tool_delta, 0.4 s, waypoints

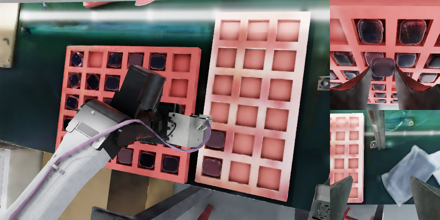R 76 417 -60, 12 57 81, 99 2 -15, 87. L -310 652 20, 1 100 4, -13 4 -99, 35. Camera 723, -40 92 6, 92 40 0

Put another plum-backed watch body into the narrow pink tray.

R500500500500500500500 L608470497503502498489
